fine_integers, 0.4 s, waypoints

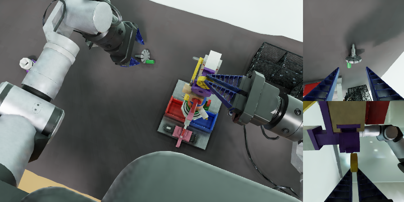R 390 -3 307, 2 99 16, -100 3 -3, 12. L 515 218 63, 27 -30 -91, 96 14 24, 61. Camera 114 21 892, 30 12 -95, 36 -93 0
39001,-337,30689,-10830,10775,12389,1191,51461,21758,6325,18222,20204,-610,6134

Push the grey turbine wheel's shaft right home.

39473,-277,29774,-10751,10752,12417,59,51447,21754,6327,18226,20199,-603,6136
